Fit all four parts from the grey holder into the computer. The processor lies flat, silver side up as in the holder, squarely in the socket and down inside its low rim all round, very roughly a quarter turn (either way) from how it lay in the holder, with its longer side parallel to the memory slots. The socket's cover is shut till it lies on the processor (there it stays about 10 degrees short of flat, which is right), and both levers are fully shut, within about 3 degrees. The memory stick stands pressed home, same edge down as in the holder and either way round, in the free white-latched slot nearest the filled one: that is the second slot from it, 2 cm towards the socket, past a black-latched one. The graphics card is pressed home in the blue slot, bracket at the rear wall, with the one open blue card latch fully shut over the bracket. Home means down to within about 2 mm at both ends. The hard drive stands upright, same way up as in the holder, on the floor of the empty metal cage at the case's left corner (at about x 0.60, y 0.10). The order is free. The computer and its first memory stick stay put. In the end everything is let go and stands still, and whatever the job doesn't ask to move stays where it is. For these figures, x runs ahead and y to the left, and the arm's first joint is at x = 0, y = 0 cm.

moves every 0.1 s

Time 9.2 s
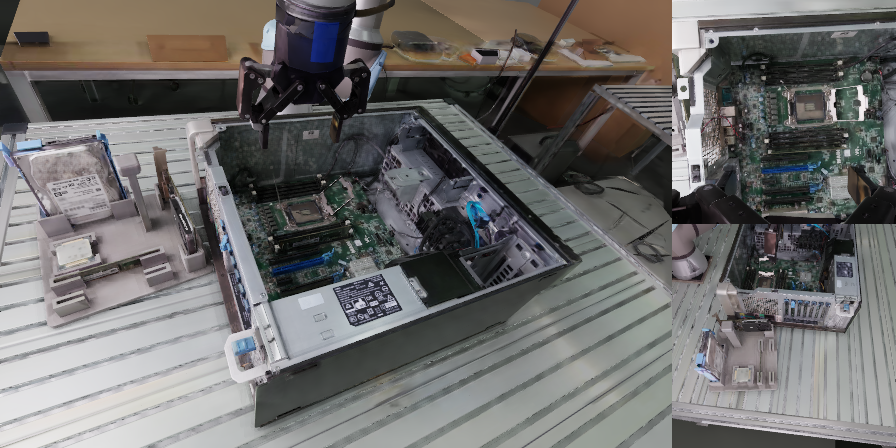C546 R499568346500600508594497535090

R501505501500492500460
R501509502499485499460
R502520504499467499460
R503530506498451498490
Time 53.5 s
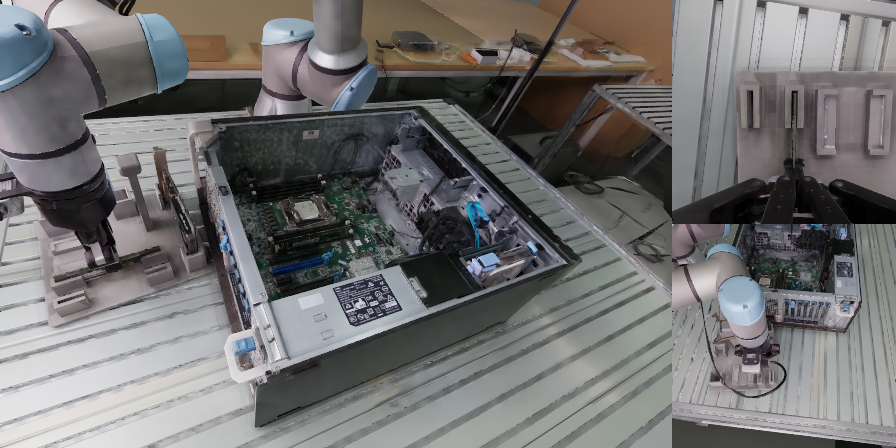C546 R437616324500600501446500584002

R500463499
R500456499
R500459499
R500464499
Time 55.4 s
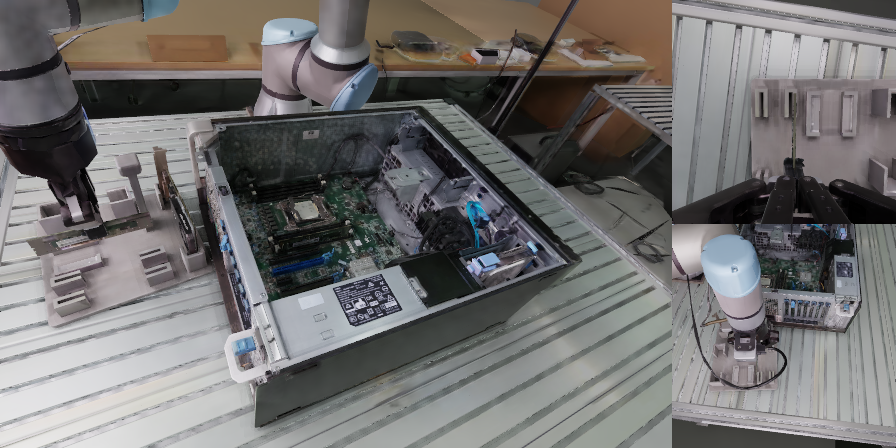C546 R437596324500600500446500584002

R537430512501502499498
R550423517501503499498
R560421521501503499498
R572427525501504499498
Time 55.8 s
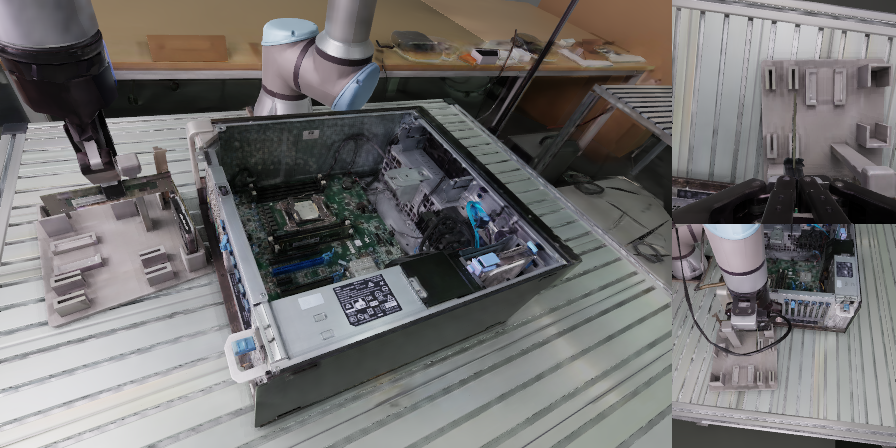C546 R447578328501600501448500585002

R581435528502504499498
R590451532502504499498
R596465534502505499498
R600481536502505499498
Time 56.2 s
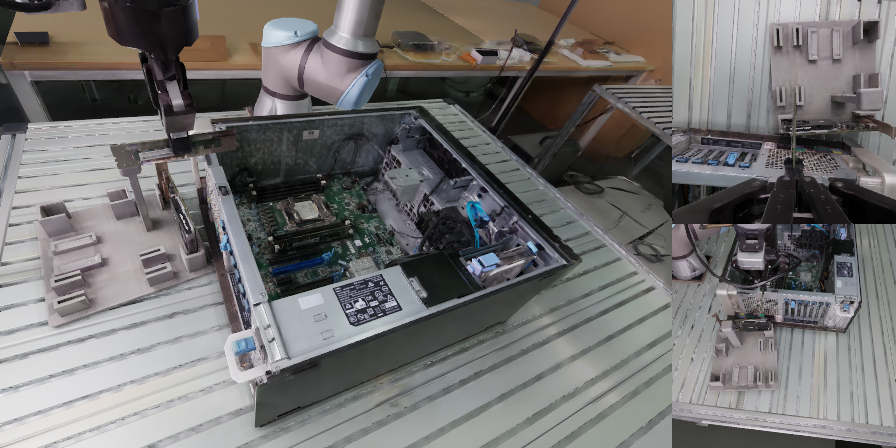C546 R468565335502600502451499587002

R603494537502505498498
R599514536502505498498
R594532535502505498498
R580555530502504499498
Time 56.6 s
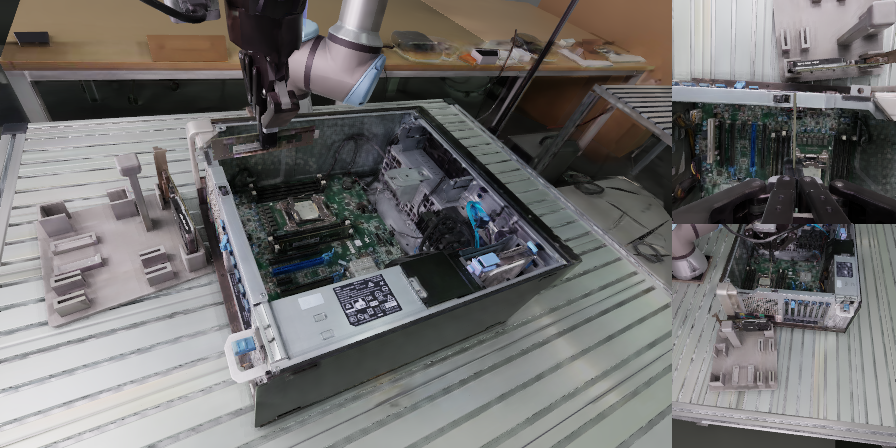C546 R491567343503600504455498589002

R568573525502504499498
R553587520502503499498
R542597517
R529594513
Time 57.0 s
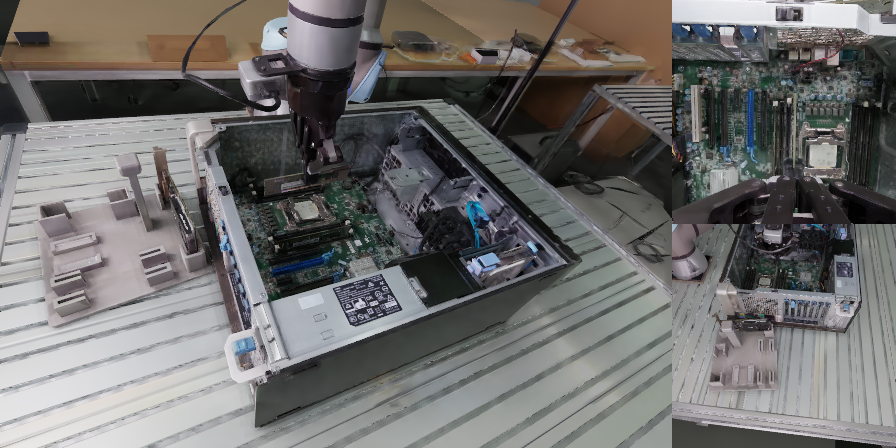C546 R504583348504600504457498590002

R520589509
R512571507
R507555505
R504536504
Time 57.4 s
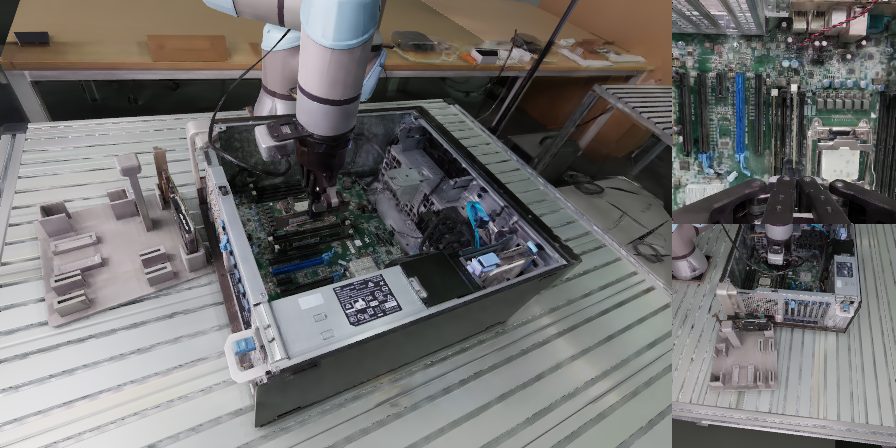C546 R508602350504600505457497590002

R502522503
R502513502
R501507502
R501504501
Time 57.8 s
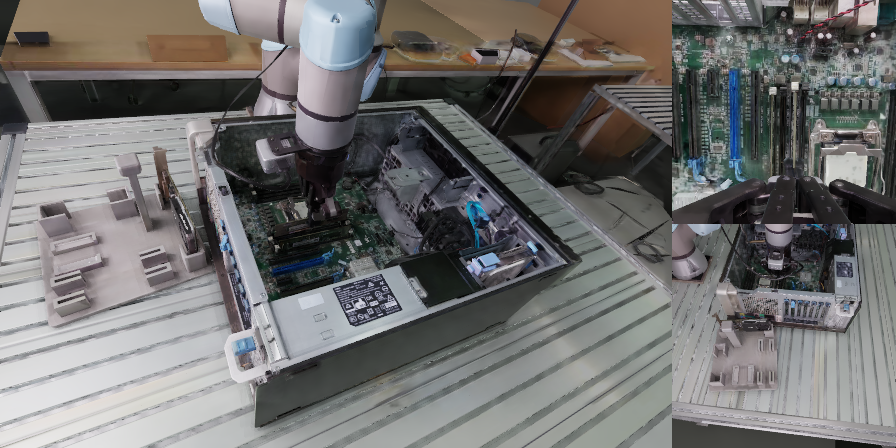C546 R508608350504600505457497590002

hold
hold
hold
R500498500
R500498500
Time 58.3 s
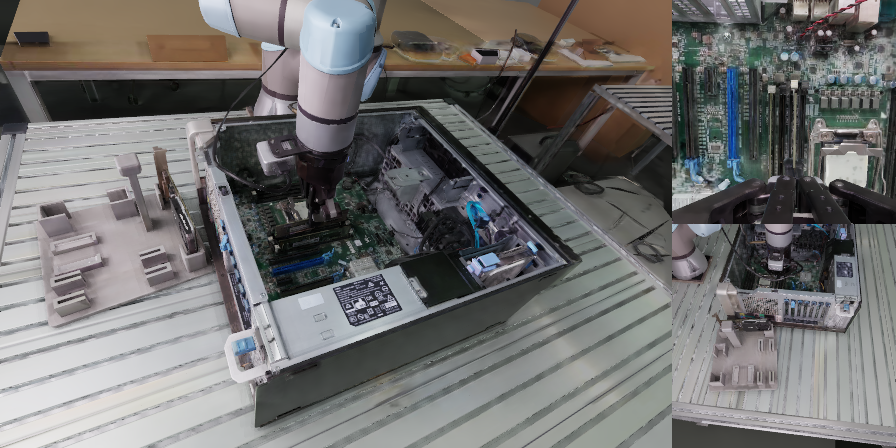C546 R509608351504600506457497590002

R500498499
R500498499
R500498499
hold
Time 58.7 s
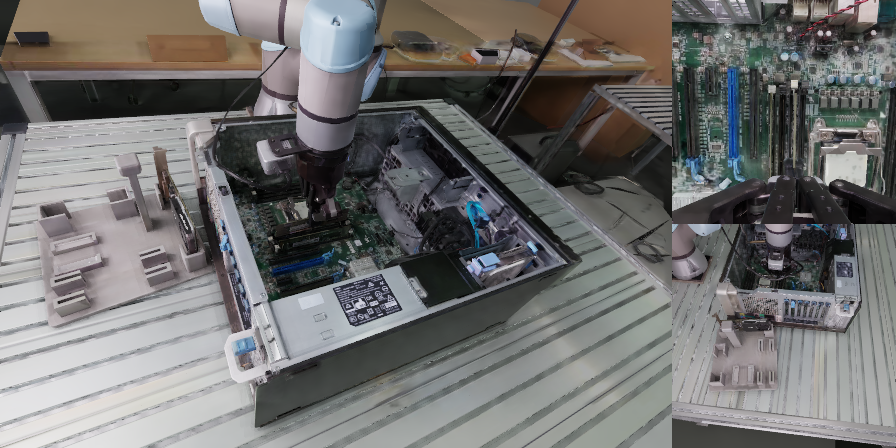C546 R509608351504600505457497590002

hold
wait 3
R500503500
R500505500
R500507500
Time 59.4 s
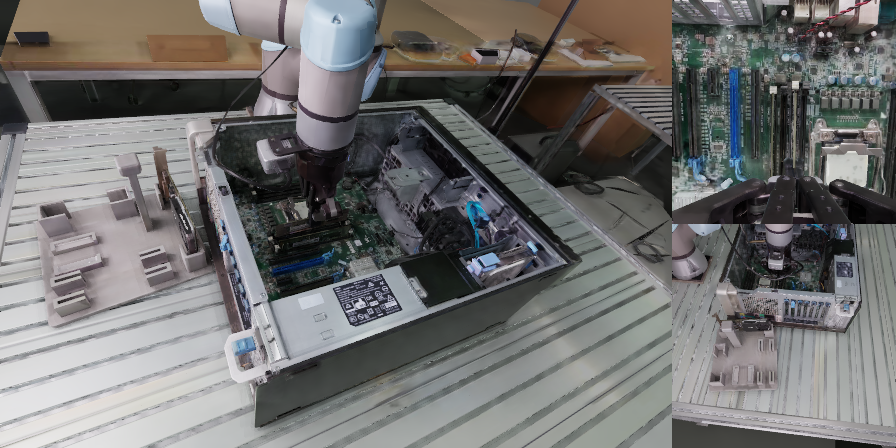C546 R509608350504600505457497590002

R500508501
R500508501
R500507501
R499506501
